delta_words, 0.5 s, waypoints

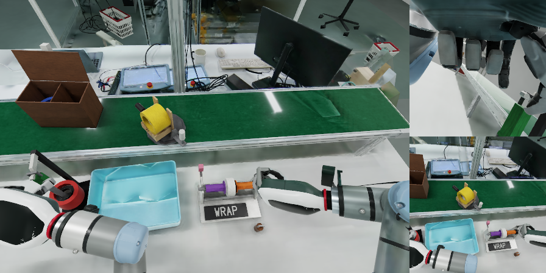R 235 589 270, -8 54 84, -100 0 -9, 8, tips 26 100 182, 27 124 185, 32 113 125, 3 132 142, -23 143 118. L -440 551 186, -37 50 78, -91 -4 -40, 43, tips -21 88 197, -24 145 202, -19 114 125, -3 124 104, 16 127 84. Camera 818, 5 83 56, 100 -6 0

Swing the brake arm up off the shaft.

R left 1 up 2 away 27 tipnear 15 tipright 2 close 1i500500500m500500500 L right 0 tipaway 0 open 4t500501500i500499500
